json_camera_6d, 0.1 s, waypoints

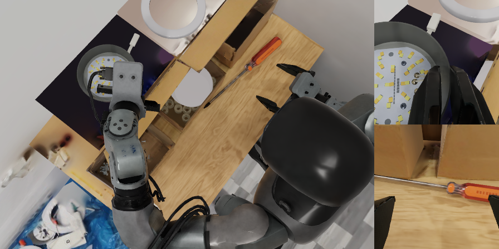R 189 -95 971, -78 -46 41, 56 -82 15, 82. L -102 -98 841, 6 -70 71, 99 11 2, 7. Camera 1010, 0 -15 -99
{"right": {"position": [0.189, -0.095, 0.971], "rotation": [-0.271, -0.346, -0.898, 0.558, -0.817, 0.146], "gripper": 0.082}, "left": {"position": [-0.102, -0.098, 0.841], "rotation": [0.093, -0.707, -0.701, 0.994, 0.107, 0.025], "gripper": 0.007}}

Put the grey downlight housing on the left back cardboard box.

{"right": {"position": [0.189, -0.095, 0.971], "rotation": [-0.272, -0.345, -0.898, 0.558, -0.817, 0.145], "gripper": 0.082}, "left": {"position": [-0.120, -0.099, 0.859], "rotation": [0.076, -0.703, -0.707, 0.997, 0.053, 0.054], "gripper": 0.000}}
